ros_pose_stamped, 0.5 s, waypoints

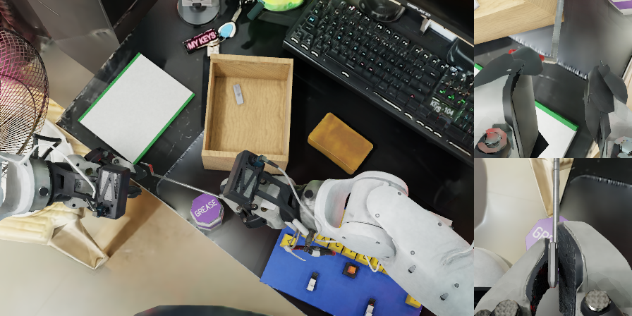R 364 54 167, 6 86 -50, 98 -15 -15, 3. L 362 198 177, 31 -72 -62, -90 -2 -43, 21. Camera 186 4 1079, 25 4 -97, 17 -98 0
right_pose: {position: {x: 0.3640, y: 0.0536, z: 0.1668}, orientation: {x: -0.681, y: -0.534, z: -0.336, w: 0.371}}
right_gripper: {position: 0.0035}
left_pose: {position: {x: 0.3617, y: 0.1982, z: 0.1766}, orientation: {x: 0.578, y: -0.689, z: 0.419, w: 0.127}}
left_gripper: {position: 0.0210}

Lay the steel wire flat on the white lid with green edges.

right_pose: {position: {x: 0.3725, y: 0.0521, z: 0.1661}, orientation: {x: -0.711, y: -0.475, z: -0.261, w: 0.448}}
right_gripper: {position: 0.0000}
left_pose: {position: {x: 0.3492, y: 0.1625, z: 0.1749}, orientation: {x: 0.583, y: -0.697, z: 0.417, w: -0.032}}
left_gripper: {position: 0.0215}
